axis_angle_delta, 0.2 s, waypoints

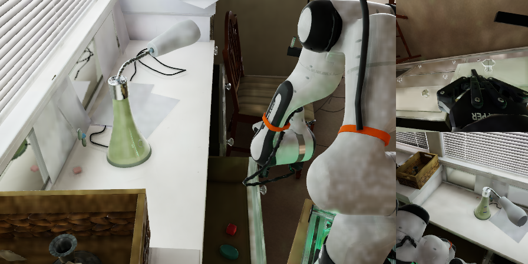R 282 -418 -148, 18 -11 -98, -13 98 -13, 0. Camera 117 539 785, 31 -72 -62, -92 -39 0

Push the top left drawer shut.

position: 3.7 0.7 -0.5; rotation: 0.13 -0.99 -0.11 5.2
